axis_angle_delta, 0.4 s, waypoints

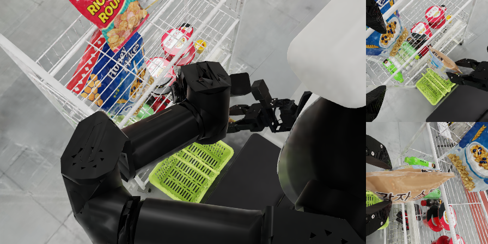R 272 -99 -227, 71 31 -63, 9 -93 -36, 58. L 347 12 46, 23 -11 -97, -66 71 -24, 90. Camera 137 309 988, 18 -26 -95, -81 -58 0

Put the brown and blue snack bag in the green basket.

right position: -0.4 -0.1 -3.0; rotation: -0.22 0.74 -0.64 0.7; gripper: 1.8
left position: 0.2 0.4 0.0; rotation: 0.17 -0.18 0.97 1.1
